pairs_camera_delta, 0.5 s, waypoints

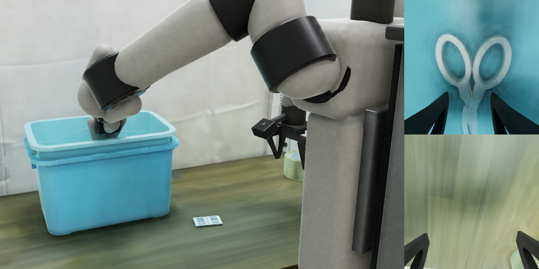R 210 58 1170, 1 96 29, -58 -23 78, 89. L -230 129 1194, -6 91 41, 40 40 -82, 44. Camera 539, 0 -96 -29

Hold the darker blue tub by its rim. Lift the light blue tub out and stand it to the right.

R: position x=-2 y=-2 z=+1 | L: position x=+0 y=-46 z=-13 rotation rx=-0.1 ry=+0.0 rz=+0.0 grip=+1
